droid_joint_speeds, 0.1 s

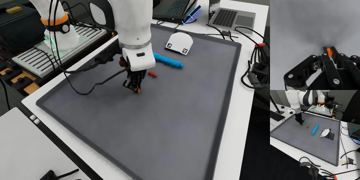R joints -2 25 -6 -124 5 150 -16, 556 -75 13, -1 1 -100, -6 100 1, 16. Camera 755 -345 412, -39 50 -77, 82 57 -4

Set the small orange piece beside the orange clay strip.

[0.03, 0.00, -0.02, 0.03, 0.00, -0.03, 0.10, 1.00]
